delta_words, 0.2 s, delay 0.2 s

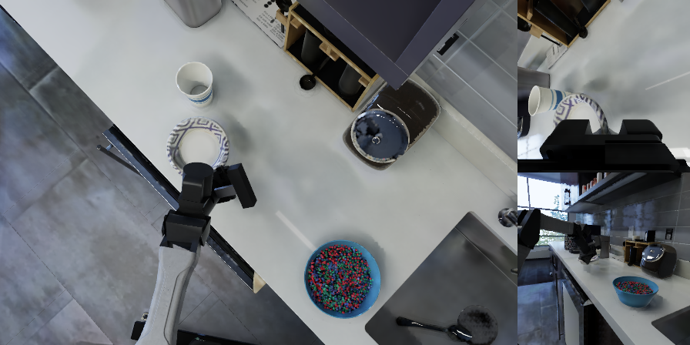R -122 944 177, 25 75 61, 35 52 -78, 12. Camera 1178, 0 98 19, 100 0 0

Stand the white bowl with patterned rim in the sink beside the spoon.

R left 1 up 20 near 1 tipaway 3 tipright 1 close 12
